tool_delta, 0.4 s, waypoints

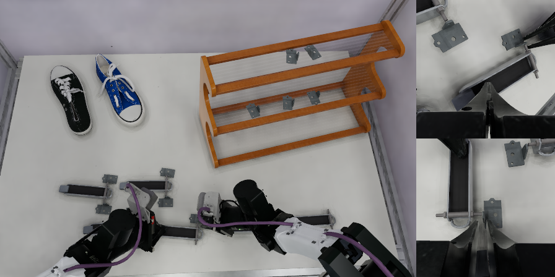R 24 979 199, -86 51 8, 12 5 99, 13. L -84 970 182, 62 58 53, 78 -42 -46, 0. Camera 1003, 3 91 42, 100 -4 0

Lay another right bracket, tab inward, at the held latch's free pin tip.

R516502475500501499499 L492496499502496500500
